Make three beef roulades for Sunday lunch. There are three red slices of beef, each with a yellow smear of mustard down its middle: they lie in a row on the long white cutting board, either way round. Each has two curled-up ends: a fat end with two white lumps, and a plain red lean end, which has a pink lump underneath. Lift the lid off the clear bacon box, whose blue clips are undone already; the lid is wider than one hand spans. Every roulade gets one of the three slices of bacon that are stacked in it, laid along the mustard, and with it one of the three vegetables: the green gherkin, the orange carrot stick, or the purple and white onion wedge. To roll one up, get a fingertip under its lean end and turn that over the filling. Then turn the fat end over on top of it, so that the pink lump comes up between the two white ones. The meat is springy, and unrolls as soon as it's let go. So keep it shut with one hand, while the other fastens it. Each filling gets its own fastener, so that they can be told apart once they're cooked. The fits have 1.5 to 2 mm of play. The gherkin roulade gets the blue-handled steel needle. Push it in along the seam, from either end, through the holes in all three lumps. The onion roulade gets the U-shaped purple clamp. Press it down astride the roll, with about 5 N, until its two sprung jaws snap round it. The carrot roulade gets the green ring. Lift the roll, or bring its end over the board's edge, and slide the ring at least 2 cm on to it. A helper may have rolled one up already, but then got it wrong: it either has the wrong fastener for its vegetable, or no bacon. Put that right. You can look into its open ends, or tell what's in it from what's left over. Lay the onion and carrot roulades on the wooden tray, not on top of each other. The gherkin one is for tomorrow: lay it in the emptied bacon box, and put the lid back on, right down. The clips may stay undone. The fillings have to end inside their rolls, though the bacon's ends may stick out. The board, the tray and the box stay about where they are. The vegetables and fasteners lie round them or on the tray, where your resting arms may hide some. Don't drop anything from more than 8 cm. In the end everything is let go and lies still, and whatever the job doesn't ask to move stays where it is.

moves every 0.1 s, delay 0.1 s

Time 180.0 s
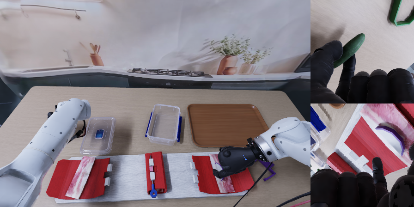C546 R563656312505600500600495502062e617567248 L396666363513598514407507535014e416601270

R489494503501500500522 L504495486501519501500
R488494503501500500511 L505494487501519501500
R488494503 L504493487501519501500
R488494503501500499500 L504493488501520501500
R489494503 L504494487501520501500
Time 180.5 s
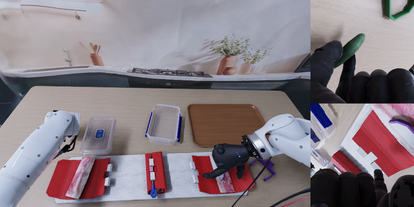C546 R558653314506600501600494501091e617567249 L400664357517598509424508565014e404604255

R488494503 L504494487501519501500
R489494503 L504495487501519502500
R488494503501500500500 L504495487501519501500
R488494503 L504496486501519501500
R488495503501500499500 L503496487501519501500
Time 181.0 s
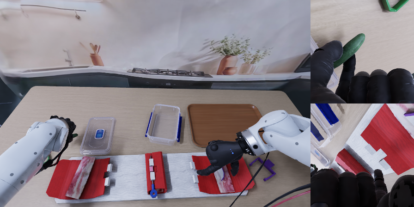C546 R553651316507600502600493501091e617567250 L404662350519598503451507587014e394601243

R488495503 L504497487501519501500
R488494503 L504497487501519501500
R488495503501500500500 L505498487501519501500
R488495504 L504498487501519501500
R488496503500500499500 L504498487500519501500
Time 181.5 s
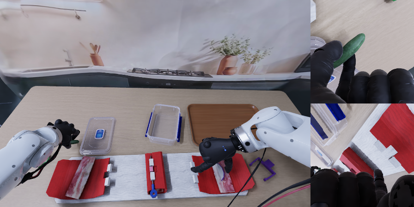C546 R546648318508600503600492500092e615568252 L408662343519598496488506599014e385593235

R488496504 L504498487500519501500
R487496503501500500500 L505498487501519501500
R487496503 L506499487501519501500
R488497503501500499500 L505499487500519501500
R488497503 L505499487500519501500
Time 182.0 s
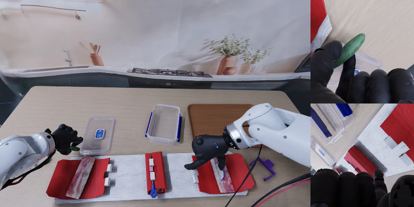C546 R541647319509599504600491499092e614569254 L412661336517598491519506598014e379586232

R487497503 L504499488501519501500
R487497503501500500500 L504500487501519501500
R487498503 L504500487500519501500
R487498503501500499500 L504499488500519501500
R488499503 L504497490501519501500
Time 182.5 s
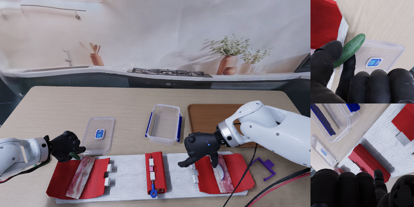C546 R536645321511599505599490498092e612571257 L416662329512598486551506586014e376580232

R487498503 L504498490501519501500
R487499503 L505498490501519500500
R487499504501501500500e496497509 L505498490501519500500
R488499504e496496509 L505498490501519500500
R489500503501500498500 L505498490500519500500
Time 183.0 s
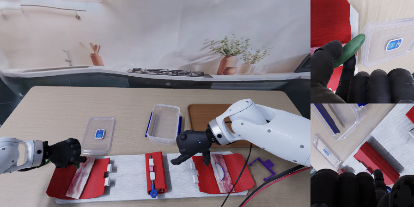C546 R529645323511599506599489497092e610572261 L419662322507598483578506562014e375578234

R488500502 L505498491500518501500
R487500502 L506497492501518500500
R488500503 L509497491501519499500
R488500504501500499500 L508498490501519500500
R488500504 L508498491501519500500
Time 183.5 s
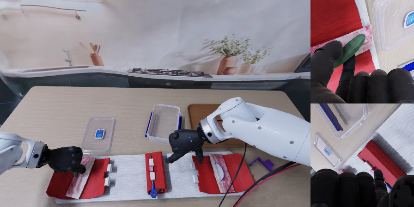C546 R523645325513599507599487497092e607573264 L422662315500598481594506532014e376578238

R487499503e494496510 L508498491501519500500
R489499503e495495510 L508498493501518500500
R495501502 L506498497501512499500
R496501501501500499500 L503502501501505499500
R497501501 L501506501501502500500
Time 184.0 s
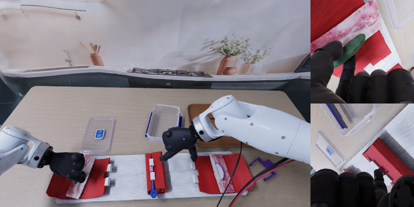C546 R519644327513599508599487497092e605573268 L426662310495598482600506506014e377578243

R496501500 L501507500500502500500
R496501500 L502506500500503500500
R497501500e499493505 L501506501
R497501500e499492506 L502506501501502500500
L501503501
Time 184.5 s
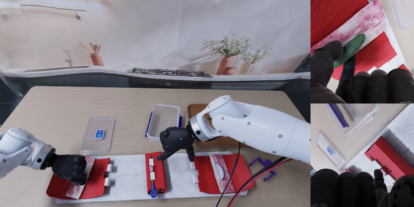C546 R516644327513599508599487497092e604572269 L426666309494598483600506503014e378580244

hold
L500499502
L500499502
hold
hold
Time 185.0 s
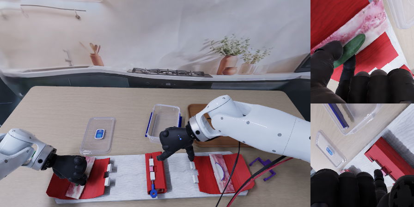C546 R516644327514599508599486497092e604571270 L426667310494598483600506502014e378580244

hold
L500498501500501500534
L500497500500501500534
L500496500500500500517
L500495499
L502481499
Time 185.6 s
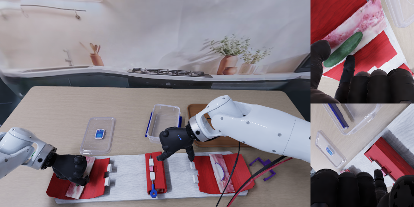C546 R516644327514599508599486497092e604571270 L426666310494598483600506501037e378580245

L504469499
L516471498500500500500
L527480496499500500500
L534486493498500500500
L535488492497500500500
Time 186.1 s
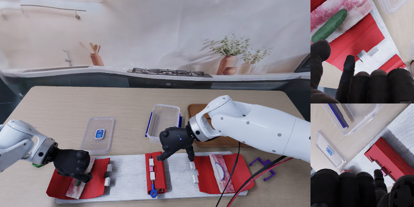C546 R516644327514599508599486497092e604571270 L435654308494598481600507503037e377577243

L537489492
L537489492498500499500
L538491491e504503509
L538493492498501499500e505503511
L536494492498501500500
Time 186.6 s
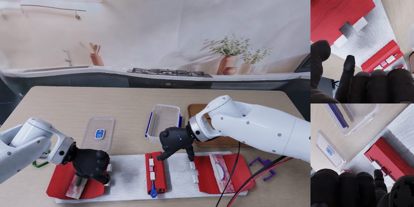C546 R516644327514599508599486497092e604571270 L451650304495597477600506504037e379580245

L537495493497500500500
L539497492
L539498492498501499500e511508515
L539498491497501498500e510504518
L536499493
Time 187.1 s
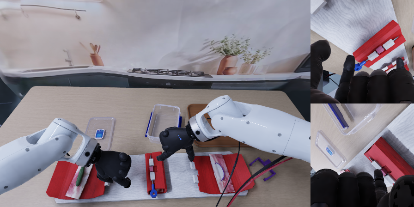C546 R516644327514599508599486497092e604571270 L469649301495596472600506504037e384586251

L538499493498500500500
L539499491
L524499494e507498516
L521498494498501499500e504491518
L517499497
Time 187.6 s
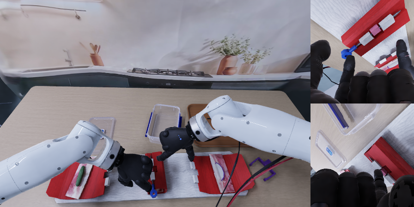C546 R516644327514599508599486497092e604571270 L485649297496595469600506504037e391590258

L521499497
L514499497499500499500
L512500497e503490514
L511501498e502487517
L507500499500501502500
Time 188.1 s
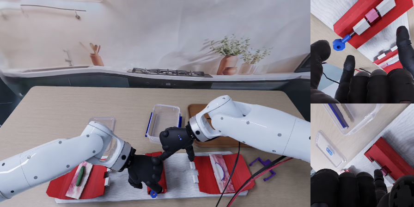C546 R516644327514599508599486497092e604571270 L494649295496594467600505504037e394589264

L507500500
L508500499
L507500498499500500500e502492510
L507500498e502489512
L506500500
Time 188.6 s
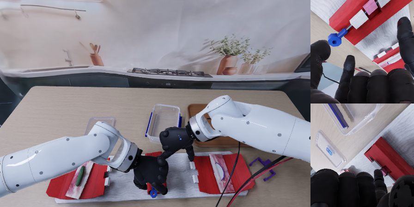C546 R516644327514599508599486497092e604571270 L497649295495594466600506504037e395587268

L504500500
hold
hold
hold
R496507500500501500500 L499507496499499500500
R493514499 L498515492
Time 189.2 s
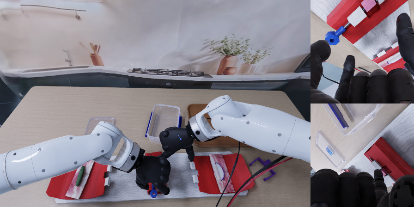C546 R516645327514599509599486496092e603572270 L499649295495594467600506504037e396585269

R494513497 L497513492
R496511498 L497512493499499500500
R497510500 L497512496e498496501
R497511498 L497513494e498495502
R498508498 L496509497499499501500
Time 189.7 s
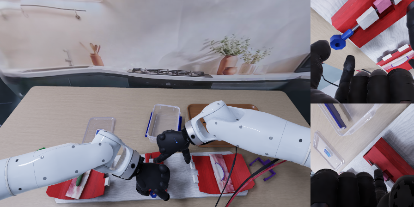C546 R514650327514599509599487496092e601574271 L498656291496594465600506505037e396586268

R499507498 L498507499
R499506499 L498508500
R499507499e498498504 L499509499
R499507499e497498504 L500508498
R500505499 L500506498
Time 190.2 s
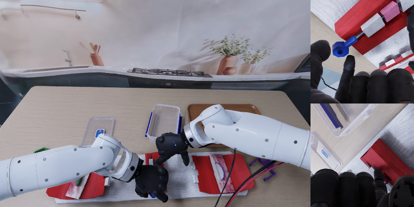C546 R513653327513599508599487496092e600574272 L497659292496594465600507506037e396586268

R500503499 L500504498
R501503499 L500502499
R501503499
R501503499
R501503499
R501503499
R501503499
R501503499
R501503499
R501503499
R501503499
R501503499
R501503499
R501503499 L500500500500500500492
R501503499 L499500500500500500492
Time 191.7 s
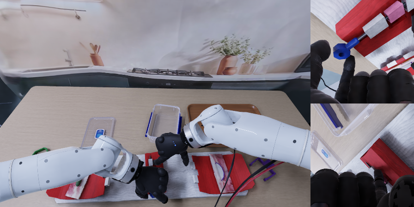C546 R513653327513599508599487496092e600574272 L497660291496593465600507506037e396587268

R501503499 L499501500500500500484
R501503499 L498501500500500500484
R501503499 L498501500500500500486
R501503499 L498501500500499500492
R501503499 L498501500500499500493
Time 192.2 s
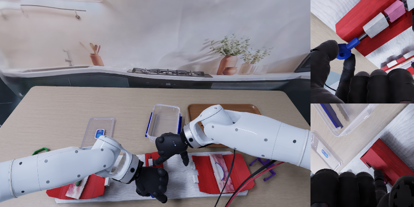C546 R513653327513599508599487496092e600574272 L497660291496594465600506506022e396587268

R501503499 L498500500500500500493
R501503499 L499500490
R501503499 L500500480
R501503499 L501500472
R501503499 L501500471
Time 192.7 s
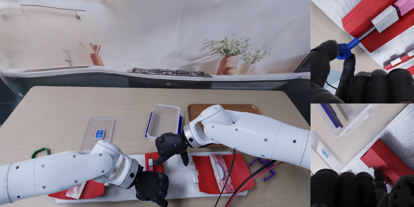C546 R513653327513599508599487496092e600574272 L498660286496594465600506506022e395587266

R501503499 L501500472
R501503499 L501499472
R501503499 L501499474
R501503499 L501500478
R501503499 L501500482
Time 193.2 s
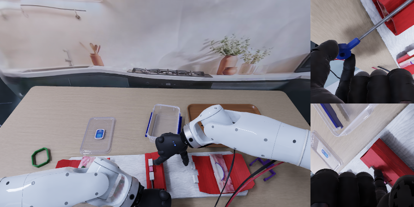C546 R513653327513599508599487496092e600574272 L499660274497594465600506506021e392588262

R501503499 L500500490
R501503499 L499499492
R501503499 L499500492
R501503499 L500500491
R501503499 L500500491
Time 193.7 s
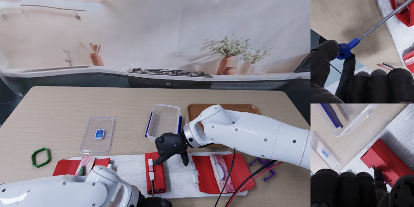C546 R513653327513599508599487496092e600574272 L499660268497594465600506506021e391588260

R501503499 L499500492
R501503499 L499500492
R501503499 L499500494
R502503499 L500499497
R502503499 L499500499
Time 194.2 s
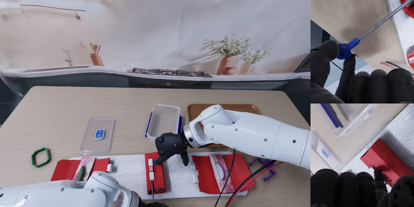C546 R513653327513599508599487496092e600574272 L499660265496594465600506506021e390588259

R501503499
R501503499
R502503499
R502503499
R501503499
R501503499
R502503499
R502503499
R501503499
R501503499
R502503499
R502503499 L490496498500497500490
R502503499 L480493496500495500490
R502503499 L470495497500489501490
R502503499 L467498500500483500490
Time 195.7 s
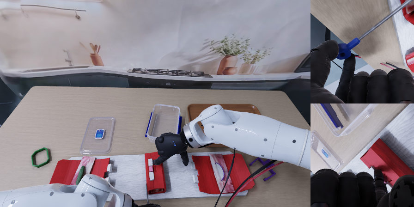C546 R513653327513599508599487496092e600574272 L494659264499594465599506512021e386585255

R502503499 L464501499499481501490
R502503499 L464501498498481501490
R502503499 L465500499499481500490
R502503499 L465500499499480500490
R502503499 L464502498499480501490
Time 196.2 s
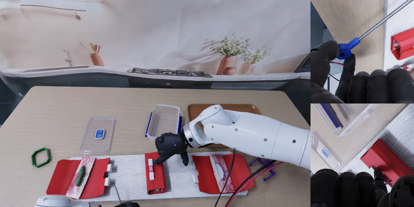C546 R513653327513599508599487496092e600574272 L478658265511594466590505544021e375573241

R502503499 L465502497498481501490
R502503499 L471507497498481501490
R502503499 L477513497499481501490
R502503499 L488520495498483500490
R502503499 L494523495498486500490
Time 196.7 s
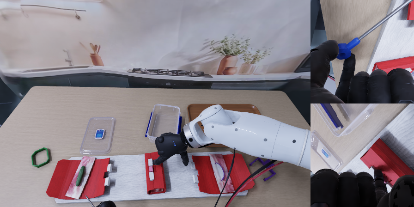C546 R513653327513599508599487496092e600574272 L463662266522593472567506574021e371564233

R502503499 L500521497499489500490
R502503499 L501514497499493500490
R502503499 L501511497499497500490
R502503499 L500510499
R502503499 L500510499499499500490
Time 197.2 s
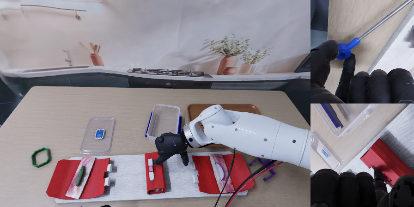C546 R513653327513599508599487496092e600574272 L463669265525593474559507581021e372569233

R502503499 L501509500
R502503499 L501509500500498499490
R502503499 L501508500
R502503499 L501509498
R502503499 L501505499
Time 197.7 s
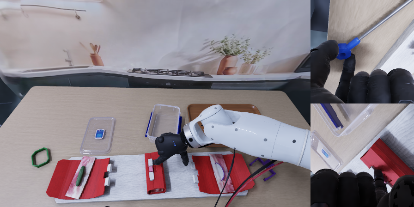C546 R513653327513599508599487496092e600574272 L463673265526593475557507582021e373572234

R502503499 L501502500
R502503499
R502503499
R502503499
R502503499
R502503499
R502503499
R502503499
R502503499
R502503499
R502503499
R502503499
R502503499 L500495500500500500540
R502503499 L500490500500500500540
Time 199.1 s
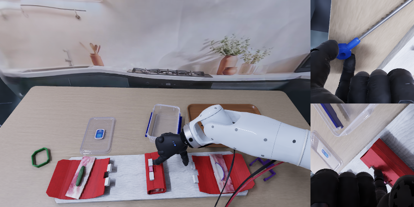C546 R513653327513599509599487496092e600574272 L463673265526593474557507582025e373572234

R502503499 L500479504500501501540
R501503499 L499471509501503502540
R502503499 L501469520504506503532
R502502499 L501472527505509504514
R502503499 L502473532506511504500
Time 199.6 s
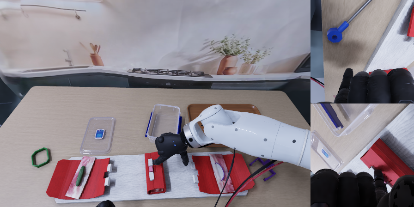C546 R513653327513599509599487496092e600574272 L464663269522594474562508578090e371566234

R502503499 L502474533506511504500
R502503499 L502476535507511504500
R502503499 L503477536507511504500
R502503499 L505481537506511504500
R502503499 L506484538506511504500
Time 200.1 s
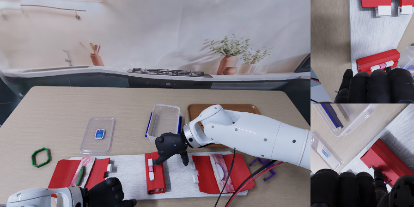C546 R513653327513599509599487496092e600574272 L465652283510597478577506564092e372565237

R502503499 L506487540507510504500
R502503499 L506489540507510504500
R502503499 L507493540506511504500
R502503499 L507494541506511504500
R502503499 L508495541506510504500
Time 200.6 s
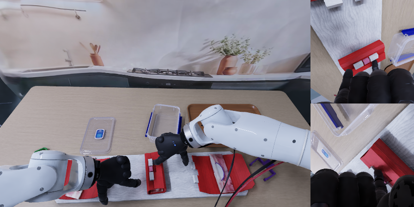C546 R513653327513599509599487496092e600574272 L468648301499599486587507548092e375570247

R502503499 L508495541506510504500
R502503499 L509495540506511504500
R502503499 L509495539506510504500e517512524
R502503499 L506496525503506502500e511509513
R502503499 L506499521503505501500
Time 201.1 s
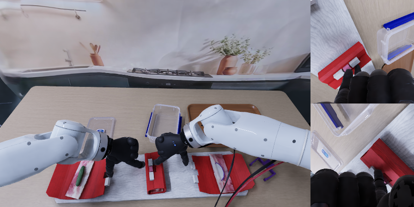C546 R513653327513599509599487496092e600574272 L473645320491599496594510532092e383575260

R502503499 L505503521503507502500
R502503499 L506503523503507503500
R502503499 L503501515502504502500
R502503499 L503503510502503501500
R502503499 L502506509502503502500
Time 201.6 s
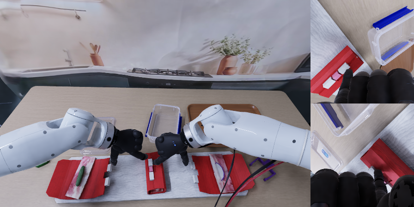C546 R513653327513599509599487496092e600574272 L475647327488599501597512523092e387577265

R502503499 L502507509502503502500
R502503499 L502505508501503501500
R502503499 L501504507501503501500
R502503499 L501504507502503501500
R502503499 L501504507501502501500
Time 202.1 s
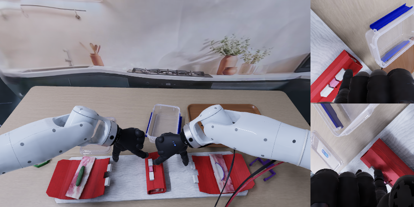C546 R513653327513599509599487496092e600574272 L476649331486599504598513518092e390578268

R502503499 L501504507501502501500
R502503499 L501503505
R502503499 L500501501
R502503499
R502503499
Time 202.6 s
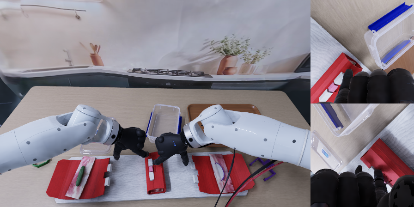C546 R513653327513599509599487496092e600574272 L476651333485599505598514516092e391578270

R502503499
R502503499
R502503498
R502503499
R502503499
R502503498
R502503499
R502502499
R502503498
R502503498 L505507501
R501503499 L510514502
R501503499 L510512494
R502503499 L507506486
R503503490 L505502480
R503503482 L503502476
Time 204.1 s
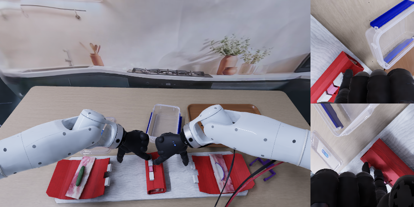C546 R513653327513599509599487496092e600574272 L479654331485599507598514517092e392580270

R504503476 L504502473
R504503475 L504503473
R504504475 L504503473
R504504475 L504503473
R504504475 L504504473
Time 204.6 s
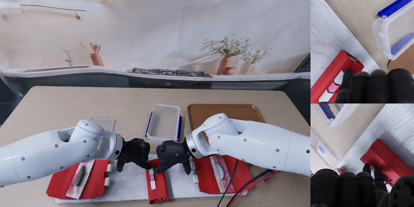C546 R514653318513599510599487495092e604574268 L480653322485599508598514517092e389580265

R504504474 L503504473
R503504482 L495495485
R502504490 L488486497
R503503496 L479478502
R503503496 L475474500
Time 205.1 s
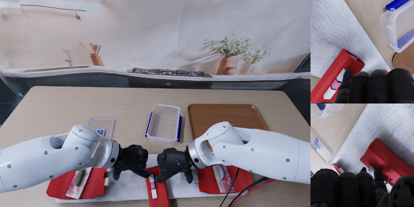C546 R514653311513599509599487496092e607573264 L477649315485599506598514516092e384577260

R502503497 L469484498500494497500
R502503497 L465493501499489495500
R502503497 L461502500498487494500
R502503497 L462505500498487493500
R502503497 L461507499497486493500
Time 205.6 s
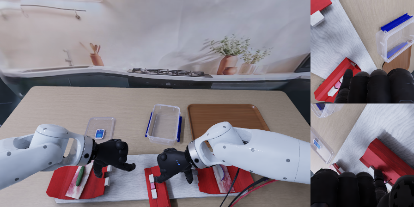C546 R514653311513599509599487496092e607573264 L462644316493600504595506529092e376569250

R502503497 L460508500497485493500
R502503498 L459508501497485493500
R502502498 L459508500497485493500
R502502498 L460508500497484492500
R502502498 L460508499496484492500
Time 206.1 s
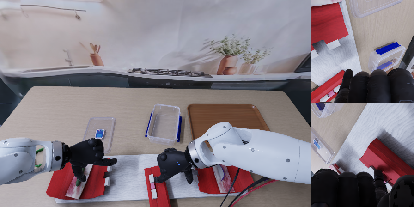C546 R514653311513599509599487496092e607573264 L444646317507600500585494553092e371561239

R502502498 L460509499496485493500
R502502498 L460508499497485493500
R502502498 L460508499497484492500
R502502498 L460508499497483492500
R502502498 L460508500497483492500
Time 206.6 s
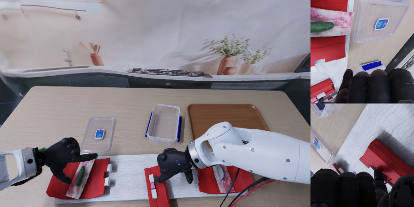C546 R514653311513599509599487496092e607573264 L426649318523597499566485574092e370556233

R502502498 L461508500496483491500
R502502498 L461508500496483491500
R502502498 L461507500497483491500
R502502498 L461507501497482491500
R502502498 L462507501497482492500
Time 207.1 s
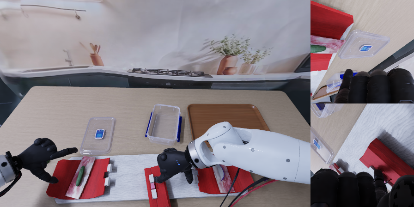C546 R514653311513599509599487496092e607573264 L407651319539592504537481591092e369554230

R502502498 L464507502497483492500
R502502498 L465508502497483491500
R502502498 L466509503497483490500
R502502498 L469511503497483490500
R502502498 L469512504497483491500
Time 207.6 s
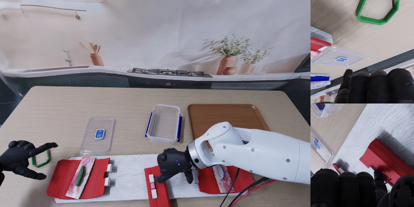C546 R514653311513599509599487496092e607573264 L389654321552585514503482598092e369555230

R502502498 L471513505497483491500
R502502498 L472514506497483490500
R502502498 L473515506497483490500
R502502498 L484511503498490494500
R502502498 L487510503498492495500
